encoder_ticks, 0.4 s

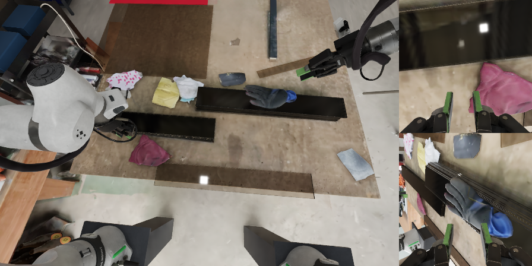R joints 4 33 -22 -97 56 97 -51, 619 -305 171, -6 74 -67, 19 -65 -74, 42. L joints 0 -3 -1 -159 0 156 7, 388 323 76, 0 0 -100, -10 -99 0, 31. Camera 188 0 675, 35 7 -93, 8 -100 -4
2089,2419,1802,940,2688,3153,1464,42,2049,2017,2039,242,2052,3827,2124,31

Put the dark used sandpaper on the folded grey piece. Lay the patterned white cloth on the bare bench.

2142,2465,1831,1035,2608,3188,1409,41,2072,2082,2061,348,2050,3784,2086,30
